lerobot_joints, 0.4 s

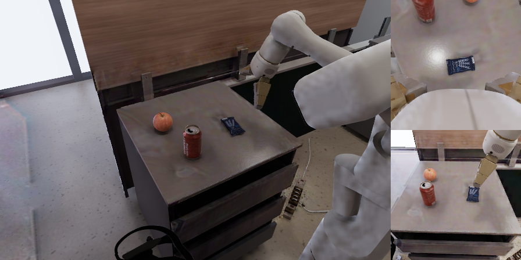R joints -2 10 29 57 -1 93 -42, 518 -113 203, 31 26 -92, 90 -39 19, 169. Camera -55 486 676, 65 -43 -63, -55 -84 0
{"j1.pos": -2.5, "j2.pos": 9.6, "j3.pos": 28.9, "j4.pos": 57.4, "j5.pos": -0.9, "j6.pos": 92.6, "j7.pos": -42.0, "grip.pos": 100}

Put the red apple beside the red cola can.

{"j1.pos": 5.0, "j2.pos": 10.8, "j3.pos": 24.3, "j4.pos": 56.5, "j5.pos": -0.3, "j6.pos": 90.1, "j7.pos": -35.4, "grip.pos": 100}
